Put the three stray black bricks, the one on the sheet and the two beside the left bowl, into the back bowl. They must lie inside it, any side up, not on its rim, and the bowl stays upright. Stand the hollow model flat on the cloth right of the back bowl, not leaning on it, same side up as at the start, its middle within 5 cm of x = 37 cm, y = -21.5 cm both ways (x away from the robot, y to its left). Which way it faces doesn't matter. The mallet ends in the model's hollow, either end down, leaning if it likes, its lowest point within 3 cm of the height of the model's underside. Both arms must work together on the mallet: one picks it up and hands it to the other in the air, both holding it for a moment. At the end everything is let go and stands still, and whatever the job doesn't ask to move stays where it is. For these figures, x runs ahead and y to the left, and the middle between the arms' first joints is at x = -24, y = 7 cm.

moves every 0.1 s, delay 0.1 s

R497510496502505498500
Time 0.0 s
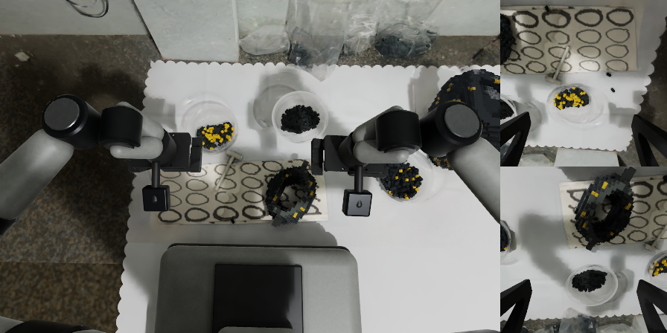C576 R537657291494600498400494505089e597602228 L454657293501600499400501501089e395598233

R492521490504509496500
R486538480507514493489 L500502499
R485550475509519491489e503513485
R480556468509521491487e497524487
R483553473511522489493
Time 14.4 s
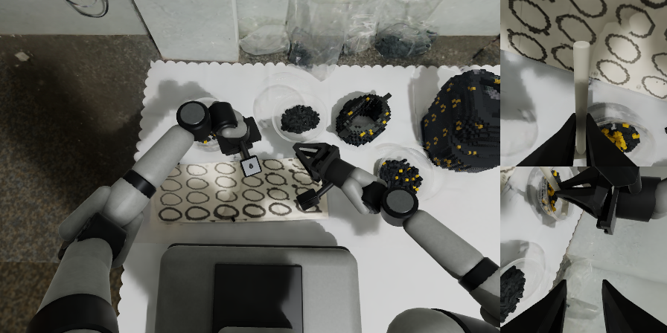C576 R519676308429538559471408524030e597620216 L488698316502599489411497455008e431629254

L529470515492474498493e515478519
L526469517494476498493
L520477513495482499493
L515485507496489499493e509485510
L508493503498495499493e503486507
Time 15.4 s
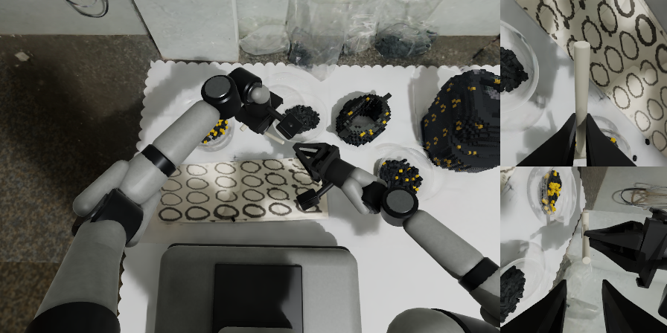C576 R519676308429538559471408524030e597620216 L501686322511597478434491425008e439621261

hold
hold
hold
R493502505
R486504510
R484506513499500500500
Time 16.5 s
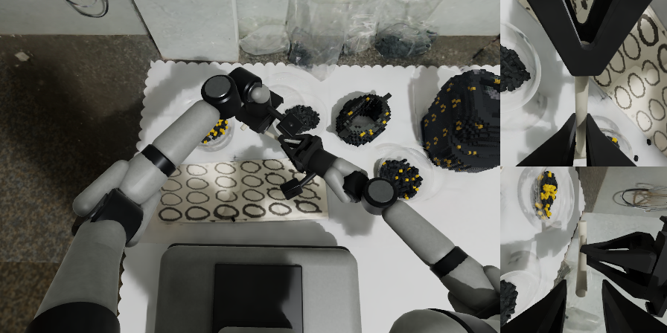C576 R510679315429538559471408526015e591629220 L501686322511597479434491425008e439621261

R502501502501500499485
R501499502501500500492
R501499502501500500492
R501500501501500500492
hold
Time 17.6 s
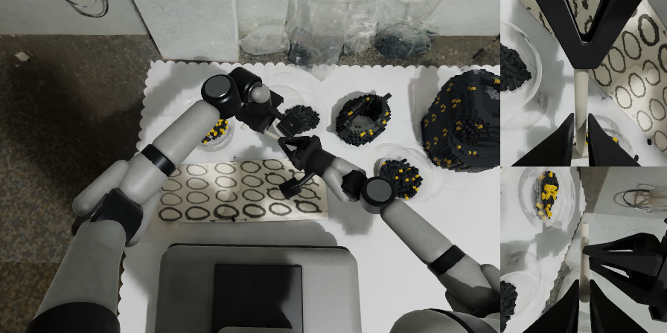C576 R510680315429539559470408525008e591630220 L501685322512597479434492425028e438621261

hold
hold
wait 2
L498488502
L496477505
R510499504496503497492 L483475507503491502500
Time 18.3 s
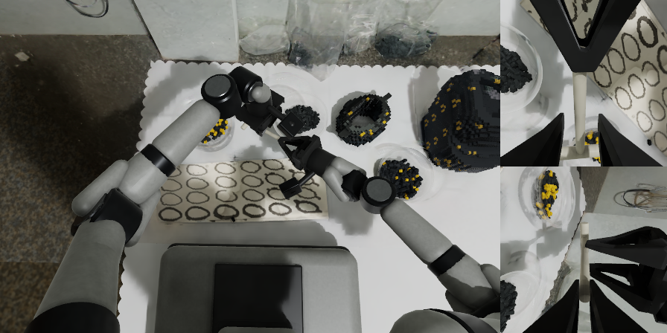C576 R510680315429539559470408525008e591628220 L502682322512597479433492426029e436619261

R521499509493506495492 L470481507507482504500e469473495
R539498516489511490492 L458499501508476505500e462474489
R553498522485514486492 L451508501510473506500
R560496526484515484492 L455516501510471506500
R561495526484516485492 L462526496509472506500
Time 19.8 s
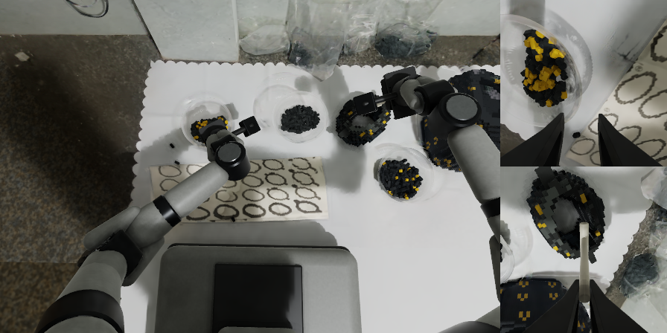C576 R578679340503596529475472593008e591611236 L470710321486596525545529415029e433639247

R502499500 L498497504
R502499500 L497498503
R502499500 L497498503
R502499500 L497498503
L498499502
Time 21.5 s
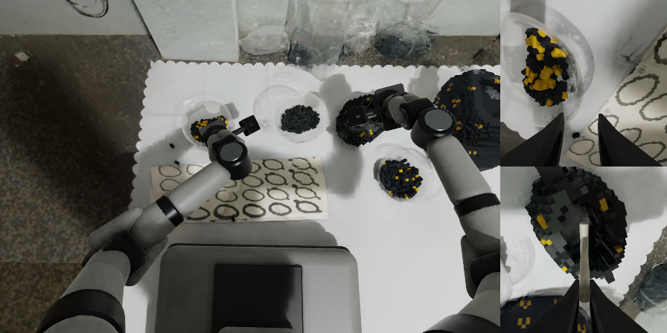C576 R579698339504596529477473593008e585620239 L469710322485595526546530416029e434640247

R497518498
R497517498
R498516498
R499511498500500500526
R498506498500499500526
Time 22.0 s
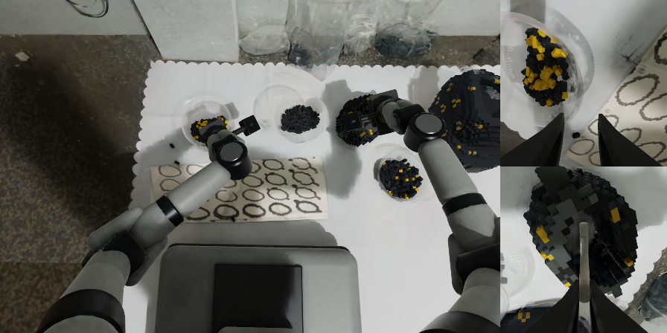C576 R579705338504596528476473593013e583623240 L469710322485595526546530416029e434640247

R499503499500499500520
R499503499
R500502499
R499502499
hold
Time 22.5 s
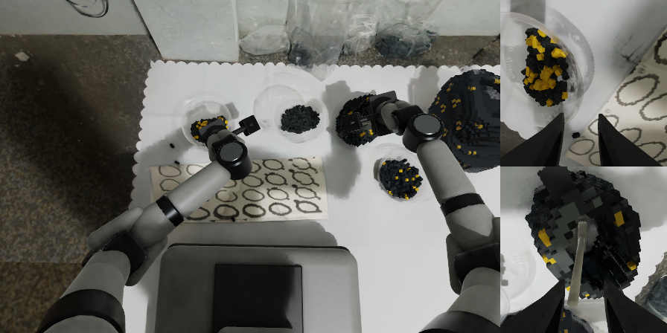C576 R578705338504596528476473593033e583623240 L469710322485595526546530416029e434640247

hold
hold
hold
hold
hold
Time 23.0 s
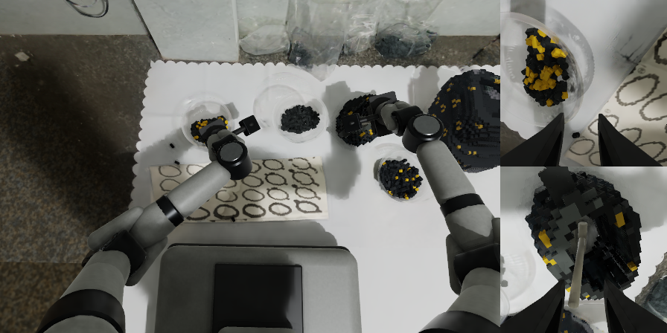C576 R578705338504596528476473593033e584622239 L469710322485595526546530416029e434640247

hold
R500490497
R500480494
R502471492499503500500 L498509503
R505470490498505500500 L496518506
R503468483496511501500 L497523507
R503466476494517502500 L500526503
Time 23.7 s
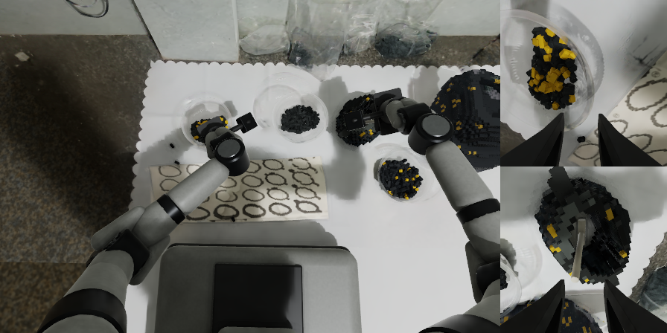C576 R577693334504596527484474595033e590617235 L467715325484595527547531417029e436641247

R503470468492519503500 L501520503
R504477463491521503500 L501514503
R505482460491520503500 L502512503
R503484460492518504500 L501512503
R504488469494514502500 L502508501500501500495
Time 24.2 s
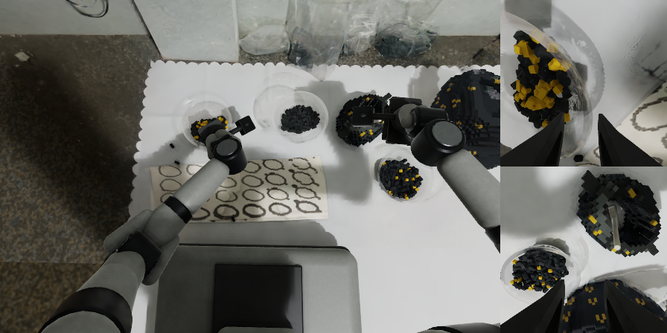C576 R577680317504599514519486597033e596608228 L466723327484595527547531417029e440644246

R503494476495510501500 L503503500500501500495
R501497488497505501500 L503500501501501499495
R500499494 L502500500501501499495
R500501496 L501500499500501499495
R499501496 L502499500500501500495
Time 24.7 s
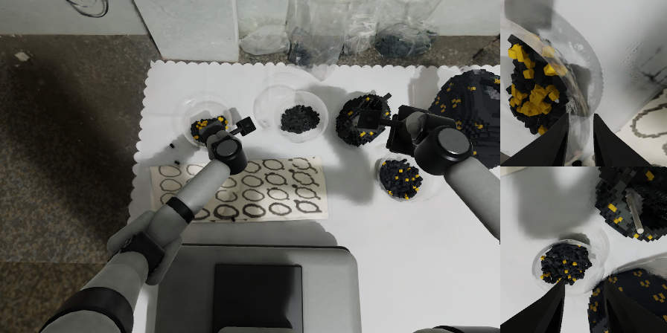C576 R578679312504599510527489596033e598604225 L467723327485595527547531417019e442645246

R499501497 L502500500500501500495
R499500498 L501501499499500500495
R499500498 L501501499500500500495
L500501499500500500495
hold
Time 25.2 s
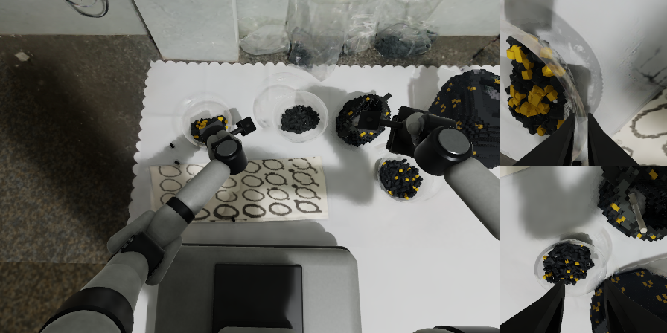C576 R578679311504599509528490596033e598604225 L467723327485595527546531417010e442645246

hold
hold
L504500496
L506500493
L509500491
L506500490
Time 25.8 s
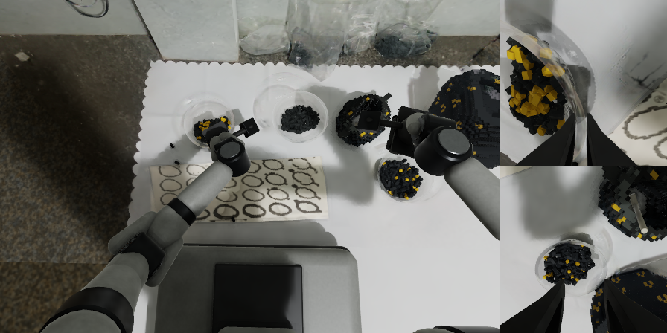C576 R578679311504600509528490596033e599604225 L470723325486595527546531417009e442645245

L506500490
L505500491
L501500495500500501513
L498500499500500501513
L496500500500499501509
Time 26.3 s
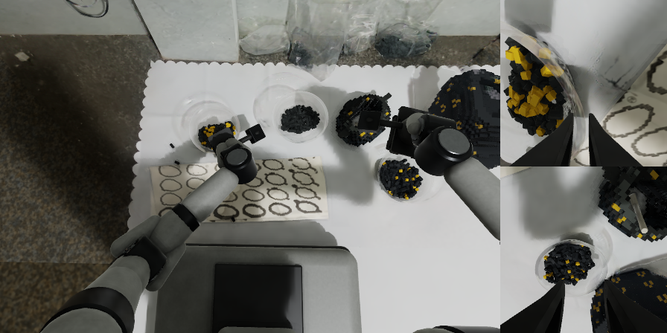C576 R578679311504600509528490596033e599604225 L473723322486595527546530416020e442646244

L496500500
L496500500
L497500500
L497501500
L498501500
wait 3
L502489497
L503479494
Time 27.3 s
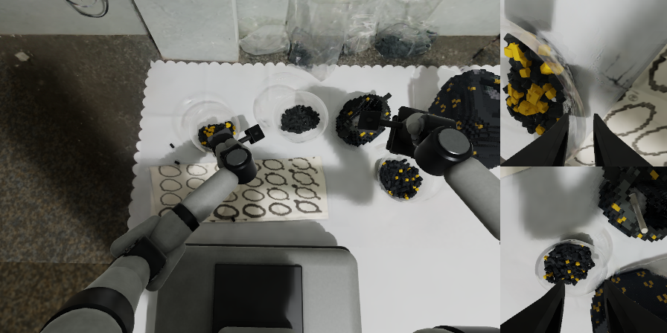C576 R578679311504600509528490596033e599604225 L472723321484595526547531417021e439645244

L499475493499506499500
L489476494497510499500
L468487492494517500500
L458495493492524500500
L449498491490526501500
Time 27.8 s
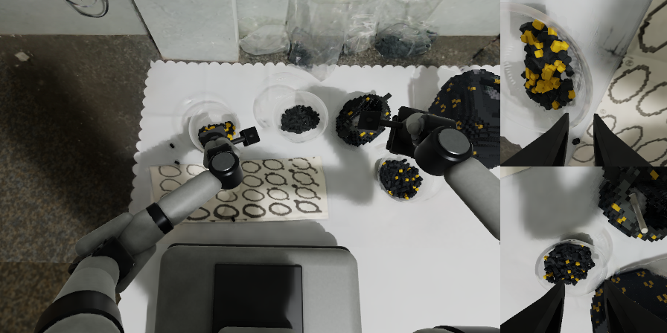C576 R578679311504600509528490596033e599604225 L465713319492597524525526407021e425636243

L448498490490526501500
L452496491490526500500
L452497491490526500500
L455499494491526501500
L459503494491525501500
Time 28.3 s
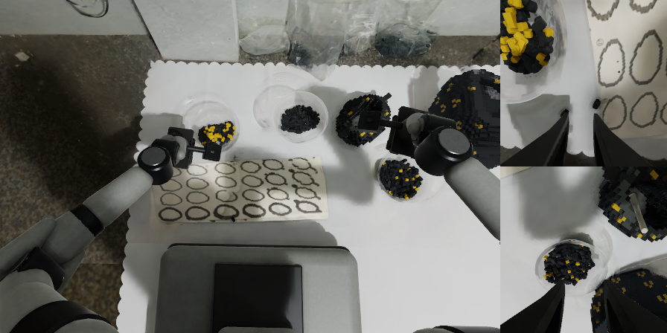C576 R578679311504600509528490596033e599604225 L441713316499599511476510403021e408623240

L476515495491523500500
L487524497492520501500
L500524499495513500500
L511519500498507498500
L509514501500503498500
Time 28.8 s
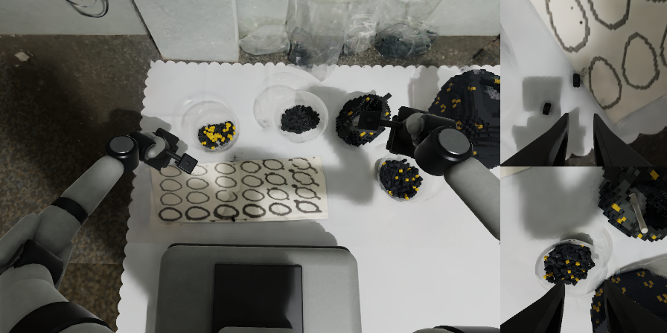C576 R578679311504600509528490596033e599604225 L433722315499600500450500413021e409621242

L504512500
L505506500
L506501501
L505499502
L505499502
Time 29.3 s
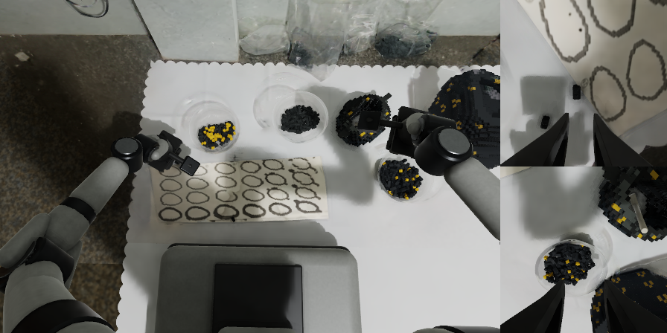C576 R578679311504600509528490596033e599604225 L433725314499600500450499414021e411624243

L505499502
L503500501
hold
hold
hold
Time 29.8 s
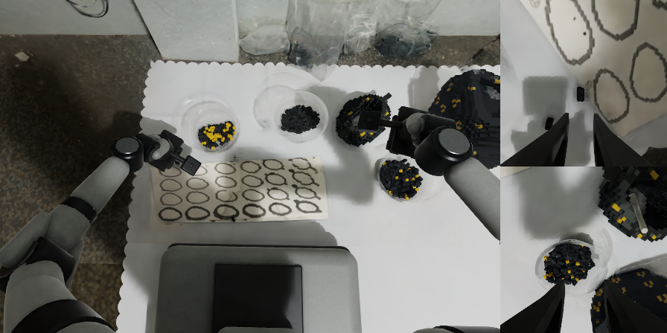C576 R578679311504600509528490596033e599604225 L434725315500600501449500414021e412624243

hold
L501508500500498500500
L503516500
L504520497499498500500
L505518497
L503513499
L502510500
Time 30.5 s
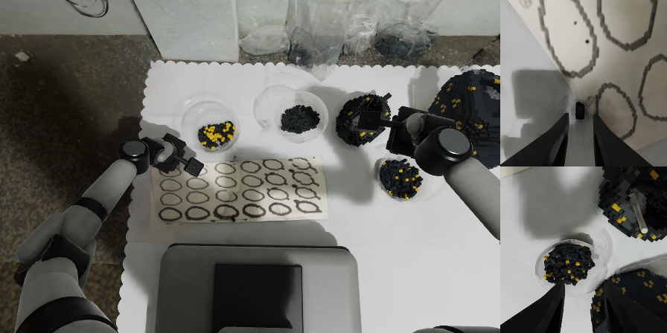C576 R578679311504600509528490596033e599604225 L434732315499600500452500413021e415628244

L501506500500499500495
L501502499500499500495
L501500500500500500492
L500500500500500500493
L500500500500500500495
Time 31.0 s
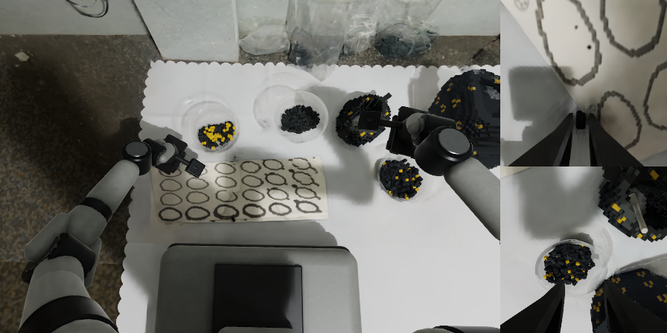C576 R578679311504600509528490596033e599604225 L435734315500600500452500412009e417629244

hold
hold
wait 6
L500488500500500500495
L500477500501500499495
L500462498503498498500
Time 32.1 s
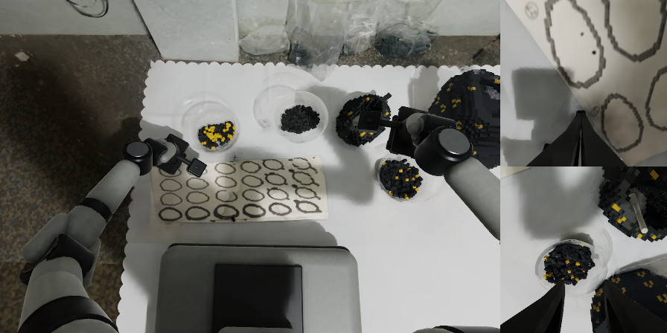C576 R578679311504600509528490596033e599604225 L438730315502600502451503413000e414627243

L494450498505497499500
L514457497506497498500
L533471495507496497500
L553488493506498495500
L560499490505499495500
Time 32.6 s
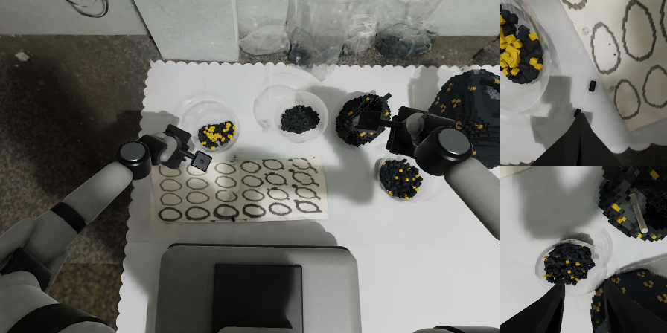C576 R578679311504600509528490596033e599604225 L450711315507599515456517412000e407620239

L559502497506497496500
L564499503507498495500
L564498510507499495500
L562498514507499495500
L560500518506498495500
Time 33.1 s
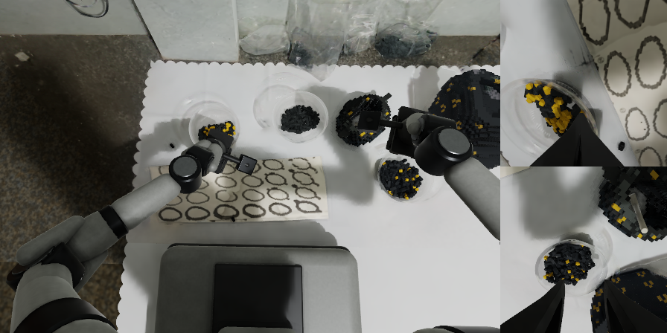C576 R578679311504600509528490596033e599604225 L479711318513595527461530413000e418630243

L558501521506498496500e541525512
L558500523507499496500e545523512
L559498523506498495500
L557497525507497495500
L558497526507498495500
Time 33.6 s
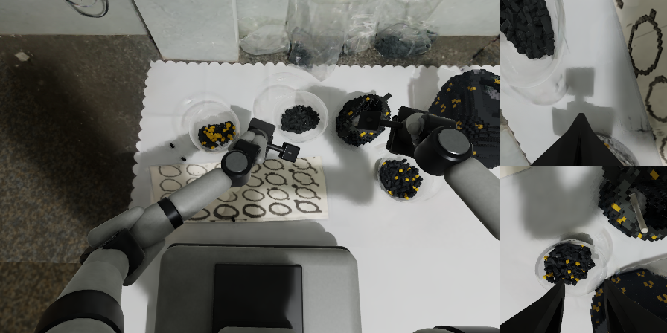C576 R578679311504600509528490596033e599604225 L507712329518590539467543416000e439639248

L550502521506499496500
L542505518505499497500
L527515513502499498500
L518522509
L510523506
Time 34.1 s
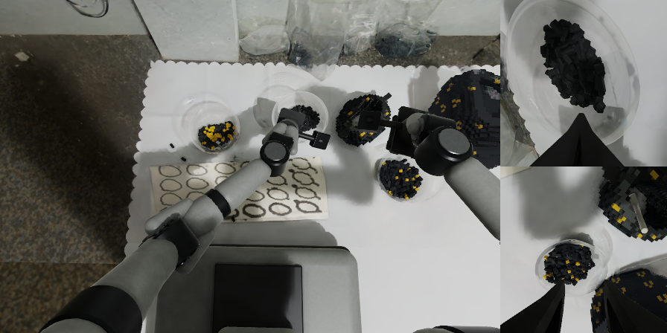C576 R578679311504600509528490596033e599604225 L523717339520587546471550418000e460640253

L508520504
L508508502500501499516
L507500500500501499516
L505498500500501500512
L503499500
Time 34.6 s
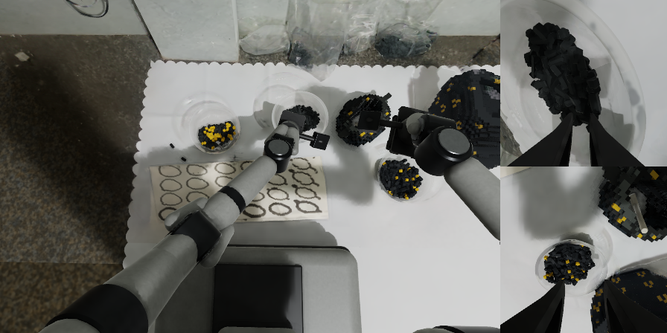C576 R578679311504600509528490596033e599604225 L525723339521587545472549418015e468637254

hold
hold
hold
hold
hold
hold
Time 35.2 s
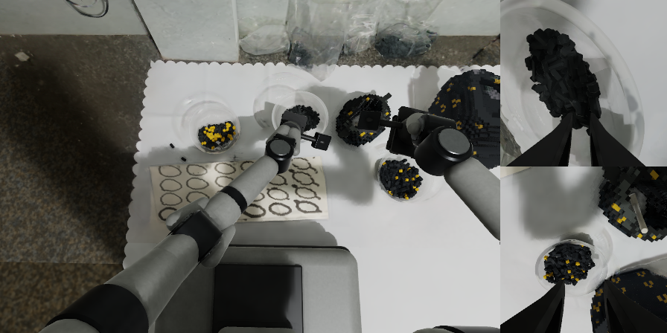C576 R578679311504600509528490596033e599604225 L525723339521587545471549418015e466637254

hold
L498488496
L497477493
L483471489499500500505
L465475486497500503505
L445490483494503506500
L435501484492504508500
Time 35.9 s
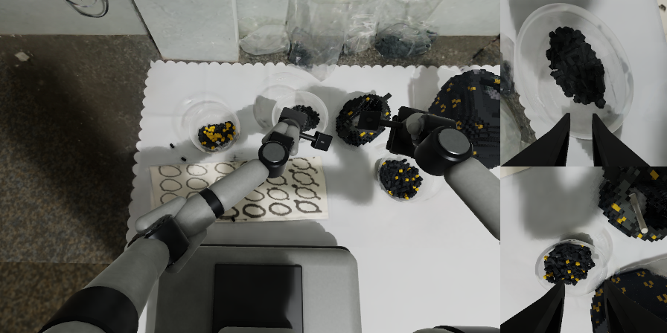C576 R578679311504600509528490596033e599604225 L519709334522588542467548419019e448638252

L428507485492505509500
L432507483492506508500
L436504482492506507500
L435503483491505507500
L435504483491505508500
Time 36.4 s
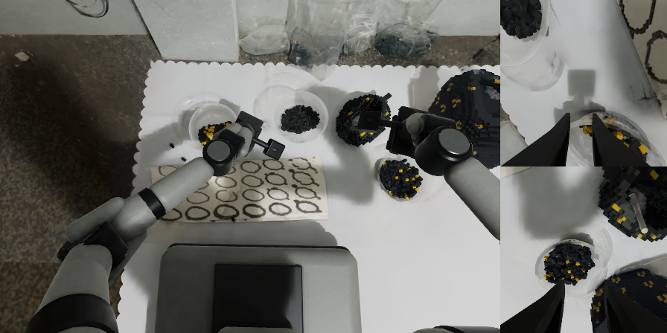C576 R578679311504600509528490596033e599604225 L486710327513595529452532418019e426630249

L435503484492505508500
L436501484492506507500
L436501484492505507500
L434501485492505507500
L435502485492505508500
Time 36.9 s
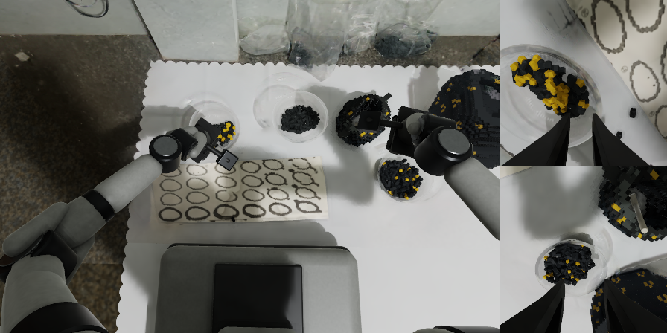C576 R578679311504600509528490596033e599604225 L456712321504599516439515422019e413621246

L448518488492504508500
L466532492492504507500e509514503
L488532496495503504500
L507530493496503501500
L509521496
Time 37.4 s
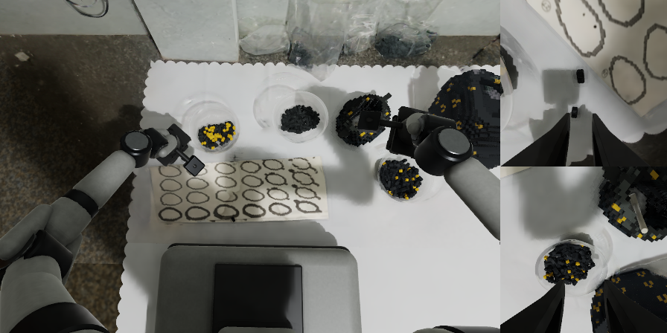C576 R578679311504600509528490596033e599604225 L438723318492600506433499426019e413621245

L505513500
L502506501
L502501501
L502500501
L502500501
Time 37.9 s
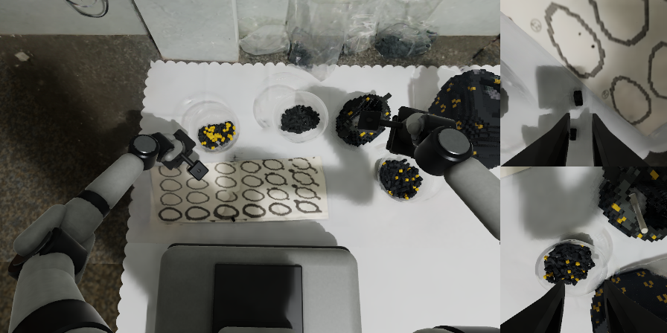C576 R578679311504600509528490596033e599604225 L439726318493600506433499426019e416625247

L502500501
L502500501
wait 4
L501507500497494496500
L502514499494489492500
L502517496495492494500
L505517493497498497500
L506513496
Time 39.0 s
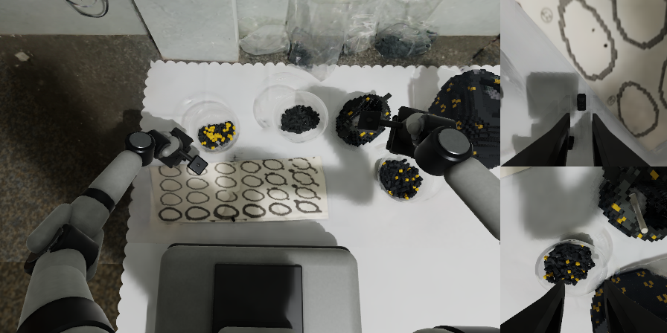C576 R578679311504600509528490596033e599604225 L439731318499600500440500420019e420627248

L501509499
L500505500500500500495
L500502499500500500495
L500501498500500500493
L499501498500500500494
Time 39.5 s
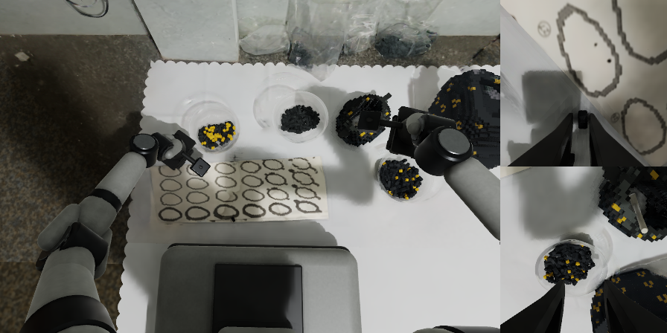C576 R578679311504600509528490596033e599604225 L440734318500600501440500420013e422629249

L500501498500500500495
hold
hold
hold
hold
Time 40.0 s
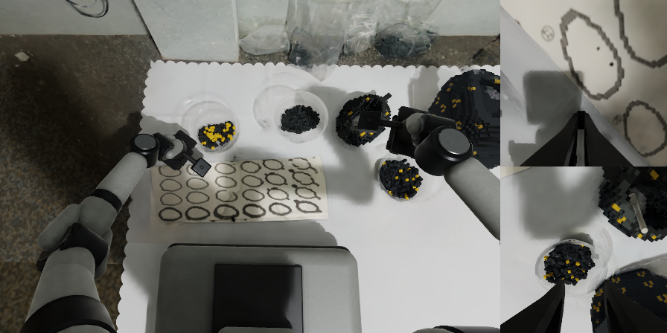C576 R578679311504600509528490596033e599604225 L441734318500600501440501420006e421629248

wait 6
L500494500500500500495
L500487500500500500495
L499478501
L497474501499500501509
L496480504
L497490504
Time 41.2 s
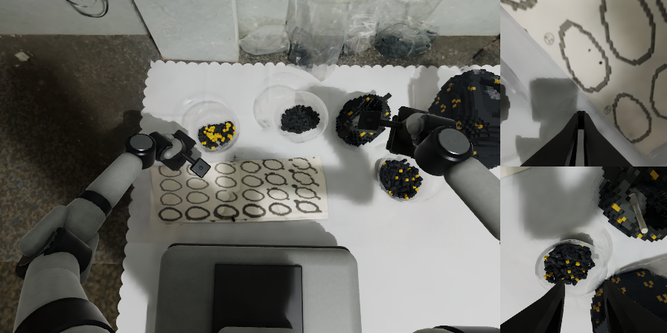C576 R578679311504600509528490596033e599604225 L441726318500600501439501420005e417626247

L500497501
L501500499
hold
hold
L502499500
hold
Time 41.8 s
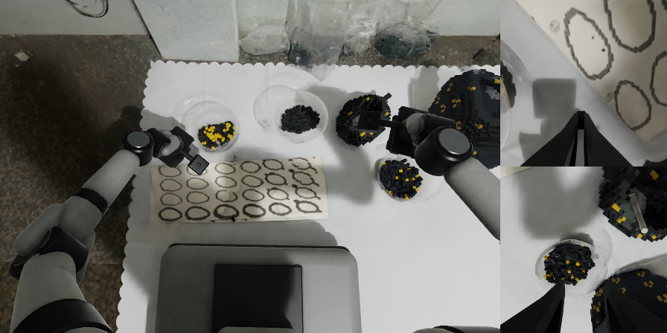C576 R578679311504600509528490596033e599604225 L440725318500600501440500420005e415624246

hold
hold
L500488500501499499500
L500477500
L510470498504498498500
L519466499507495497500
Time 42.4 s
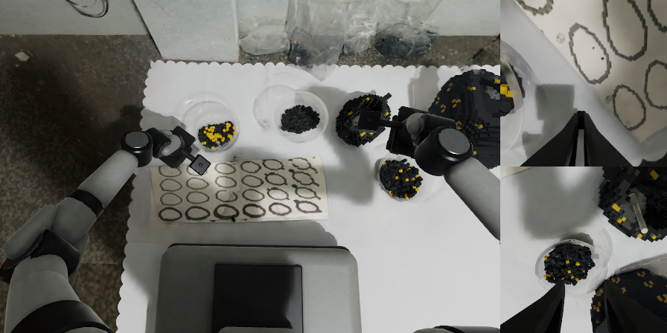C576 R578679311504600509528490596033e599604225 L443718317502600502442503419005e413622245

L540478494508495495500
L550492492509495495500
L558498496509496495500
L560501498508496495500
L564497510509496494500
